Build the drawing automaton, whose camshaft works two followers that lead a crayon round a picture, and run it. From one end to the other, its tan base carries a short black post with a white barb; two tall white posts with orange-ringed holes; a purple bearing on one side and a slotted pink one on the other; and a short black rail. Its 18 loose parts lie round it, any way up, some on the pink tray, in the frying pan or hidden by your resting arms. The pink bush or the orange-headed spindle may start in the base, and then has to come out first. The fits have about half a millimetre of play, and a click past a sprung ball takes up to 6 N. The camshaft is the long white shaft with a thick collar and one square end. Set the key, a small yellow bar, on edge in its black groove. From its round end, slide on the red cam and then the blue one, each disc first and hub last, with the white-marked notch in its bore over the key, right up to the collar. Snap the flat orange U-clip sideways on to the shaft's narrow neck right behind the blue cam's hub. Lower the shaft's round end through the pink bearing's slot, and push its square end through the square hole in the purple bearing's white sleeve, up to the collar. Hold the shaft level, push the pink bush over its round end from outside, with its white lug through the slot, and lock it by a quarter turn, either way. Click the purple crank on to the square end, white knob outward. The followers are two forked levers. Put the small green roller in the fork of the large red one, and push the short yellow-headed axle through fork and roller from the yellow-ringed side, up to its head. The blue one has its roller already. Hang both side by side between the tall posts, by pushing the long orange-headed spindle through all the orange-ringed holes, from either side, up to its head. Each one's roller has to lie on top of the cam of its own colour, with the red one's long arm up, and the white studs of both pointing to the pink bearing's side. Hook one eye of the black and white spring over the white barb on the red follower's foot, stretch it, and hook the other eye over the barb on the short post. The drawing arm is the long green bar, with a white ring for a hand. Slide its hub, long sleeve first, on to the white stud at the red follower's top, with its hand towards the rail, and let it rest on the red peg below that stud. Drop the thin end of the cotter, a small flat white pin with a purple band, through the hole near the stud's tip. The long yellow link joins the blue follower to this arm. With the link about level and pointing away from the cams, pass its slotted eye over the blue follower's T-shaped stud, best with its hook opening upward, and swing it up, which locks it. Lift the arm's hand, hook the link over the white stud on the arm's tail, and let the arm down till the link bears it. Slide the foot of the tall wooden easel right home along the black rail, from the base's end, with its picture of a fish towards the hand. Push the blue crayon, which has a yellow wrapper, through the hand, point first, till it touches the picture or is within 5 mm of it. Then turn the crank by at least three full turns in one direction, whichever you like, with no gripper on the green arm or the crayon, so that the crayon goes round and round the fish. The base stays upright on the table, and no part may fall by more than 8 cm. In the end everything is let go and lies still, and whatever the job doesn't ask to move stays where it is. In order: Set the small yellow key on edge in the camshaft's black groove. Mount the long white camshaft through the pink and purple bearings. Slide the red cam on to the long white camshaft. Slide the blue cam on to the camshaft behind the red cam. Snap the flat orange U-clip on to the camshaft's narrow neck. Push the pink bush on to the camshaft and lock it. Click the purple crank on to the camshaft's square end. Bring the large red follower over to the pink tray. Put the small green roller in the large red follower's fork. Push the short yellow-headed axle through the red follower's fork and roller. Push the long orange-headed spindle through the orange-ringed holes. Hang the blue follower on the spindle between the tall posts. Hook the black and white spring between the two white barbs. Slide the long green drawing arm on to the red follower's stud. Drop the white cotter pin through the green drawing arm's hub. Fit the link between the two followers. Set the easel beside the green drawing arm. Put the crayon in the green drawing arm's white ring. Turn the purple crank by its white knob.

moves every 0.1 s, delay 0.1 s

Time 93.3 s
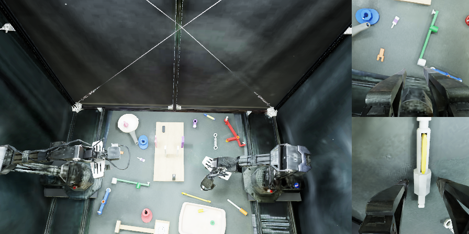C564 R558812316503600505419500559039 L432758313534594505515500401025

hold
R500500500500500500461
R500500500500500500461
R500489500500500500474
R500477500500500500479
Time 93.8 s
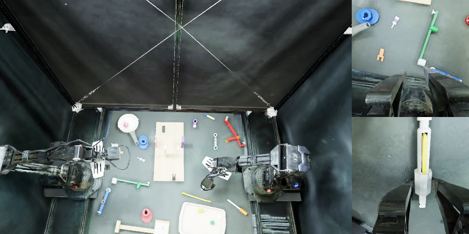C564 R558812316504600505419500559022 L432758313534594505515500401025

R498467500500500501479
R494462501500500503479
R493473500
R492484501
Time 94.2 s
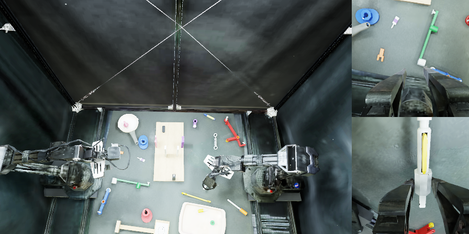C564 R560804316505600505419501559022 L432758313534594505515500401025

R493492501
R493493501
R493493501
R492493501
